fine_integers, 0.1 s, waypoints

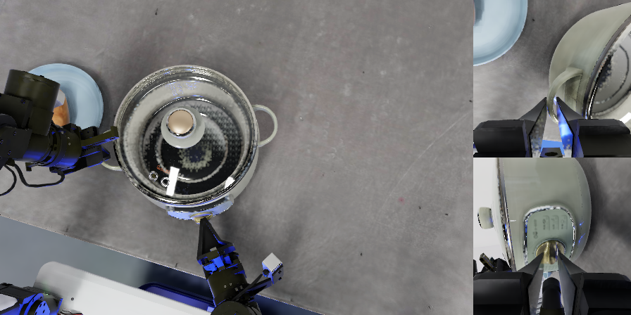R 225 60 91, 73 60 -31, -25 -19 -95, 15. L 284 262 113, 17 -28 -95, 47 -82 33, 11. Camera 208 2 799, 20 6 -98, 29 -96 0
22499,6019,9123,-17406,8411,-5879,1506,28364,26159,11271,27244,7275,1366,1144

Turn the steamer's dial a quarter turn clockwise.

21546,5624,9247,-17407,8396,-5925,2789,28366,26157,11271,27245,7267,1368,0
